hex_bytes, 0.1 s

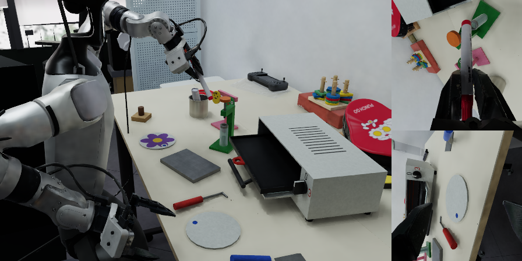R -63 465 535, 92 39 8, -34 88 -34, 82. L 7 279 976, 57 80 19, -82 55 14, 13. Camera 510, 0 42 91, 100 0 0

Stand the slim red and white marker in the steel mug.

7CF80B80681881C88100076181E8077FE7CF872E8F
